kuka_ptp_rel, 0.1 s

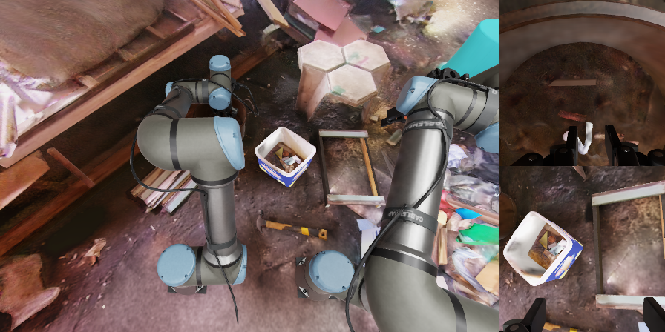R joints -111 -76 -95 -93 113 -16, 377 -398 412, 26 31 -91, -2 -94 -33, 87. L joints -86 -118 -90 -63 91 24, 651 149 86, 0 0 -100, -34 -94 0, 28. Camera -106 18 1016, 49 1 -87, 4 -100 1

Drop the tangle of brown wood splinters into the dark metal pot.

L: PTP_REL {A1 -0.03, A2 0.13, A3 0.06, A4 -0.15, A5 -0.01, A6 -0.26}
L: GRIP(27.5)
